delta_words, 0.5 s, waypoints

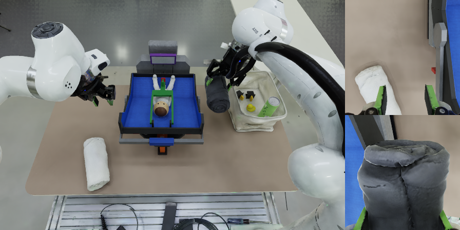R 197 628 551, -34 91 -23, 94 32 -13, 78. L -242 621 465, 9 98 16, 100 -9 -2, 50. Camera 897, 2 83 55, 100 -3 0

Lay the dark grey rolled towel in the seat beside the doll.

R left 79 up 20 near 2 tipnear 5 ccw 2 tipleft 1 close 39 L left 37 down 47 near 64 tipnear 3 ccw 6 tipright 3 open 13
